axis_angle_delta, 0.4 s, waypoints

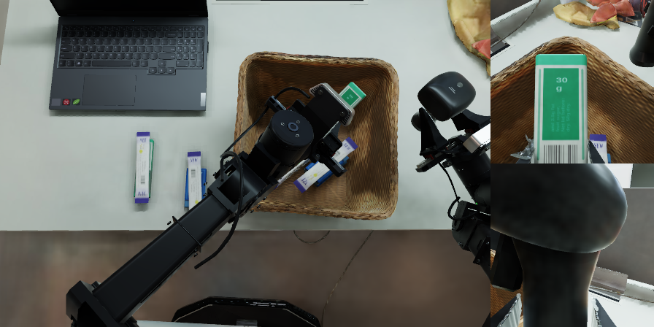R 496 -295 224, 81 57 17, 58 -82 0, 46. L 464 -109 227, 63 -61 -47, -70 -71 -1, 33. Camera 214 24 914, 23 1 -97, 6 -100 0

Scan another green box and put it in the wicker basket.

right position: 0.0 0.0 0.0; rotation: 0.56 0.82 0.14 0.1; gripper: 0.1
left position: 2.1 3.2 -11.5; rotation: 0.78 0.62 -0.05 26.1; gripper: 2.2
